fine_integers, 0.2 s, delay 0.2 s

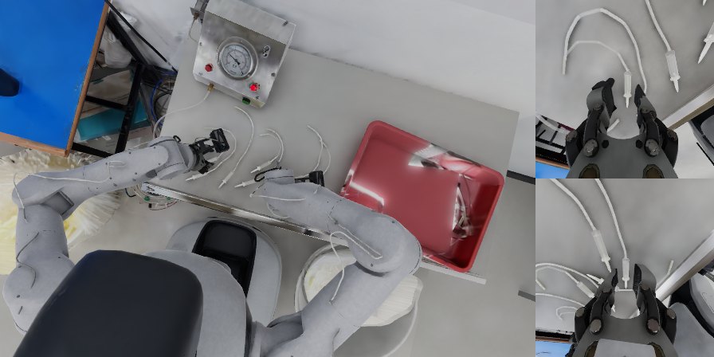R 332 -181 29, 5 -13 -99, -93 -37 0, 27. L 369 103 30, 18 -23 -95, -78 -62 0, 31. Camera 289 -120 1092, 6 1 -100, 25 -97 0
33183,-18107,2877,25288,-17112,1812,2688,36919,10349,3019,26870,-12929,4065,3109

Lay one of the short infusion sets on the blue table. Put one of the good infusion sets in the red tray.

33220,-18094,1919,25296,-17139,1826,2571,36747,10331,2034,26845,-12962,4007,3057
